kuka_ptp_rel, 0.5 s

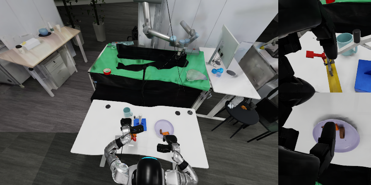R joints -5 -55 17 -39 -42 38 37, 250 -164 153, -7 17 -98, 95 31 -2, 47, tips -11 55 133, -10 112 130, -48 45 62. L joints -48 41 -41 -18 62 66 -64, 337 131 231, 1 -4 -100, -100 7 -1, 52, tips 4 -56 133, 3 -116 133, -40 -46 63. Camera -86 56 1163, 66 2 -75, 5 -100 2

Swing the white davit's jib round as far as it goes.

R: GRIP(52.4)
L: PTP_REL {A1 9.97, A2 6.87, A3 -10.48, A4 -10.34, A5 28.10, A6 20.06, A7 -19.29}
L: GRIP(50.5)
